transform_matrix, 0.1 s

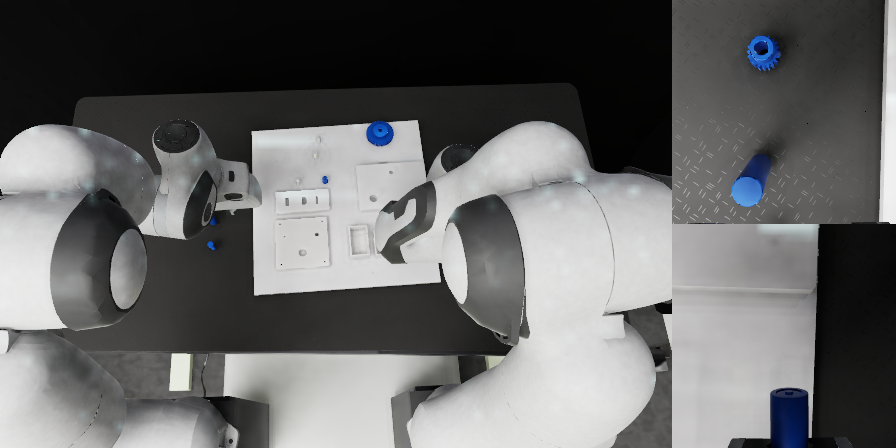R 369 -234 69, -1 1 -100, 7 -100 -1, 13. L 421 202 83, -3 3 -100, 4 -100 -3, 47. Camera 15 -39 1057, 35 0 -94, -4 -100 -1
right matrix: 0.998 0.066 -0.012 0.369 0.066 -0.998 0.011 -0.234 -0.011 -0.012 -1.000 0.069; gripper: 0.013
left matrix: 0.999 0.042 -0.032 0.421 0.042 -0.999 0.027 0.202 -0.031 -0.028 -0.999 0.083; gripper: 0.047

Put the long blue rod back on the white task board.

right matrix: 0.998 0.062 -0.003 0.370 0.062 -0.998 -0.001 -0.233 -0.003 0.001 -1.000 0.044; gripper: 0.000
left matrix: 0.999 0.031 -0.006 0.416 0.031 -1.000 0.002 0.223 -0.006 -0.002 -1.000 0.086; gripper: 0.048
